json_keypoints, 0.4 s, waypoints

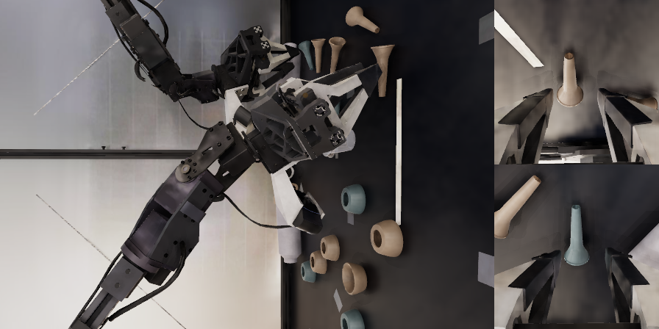R 277 -170 40, 14 -29 -95, 93 36 2, 33. L 30 -83 27, -17 -55 -82, 96 -29 0, 33. Camera -311 7 198, 99 2 -14, -14 0 -99
{"right": {"points": [260.4, -134.3, 153.3, 252.2, -179.1, 39.1, 301.5, -160.3, 40.4]}, "left": {"points": [50.2, -17.7, 125.3, 55.6, -91.0, 26.8, 4.9, -75.8, 27.0]}}

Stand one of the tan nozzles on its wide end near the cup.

{"right": {"points": [256.0, -134.5, 130.0, 247.1, -181.9, 17.1, 295.4, -163.5, 17.4]}, "left": {"points": [48.5, -16.7, 114.0, 53.2, -89.9, 15.5, 3.2, -74.7, 15.7]}}
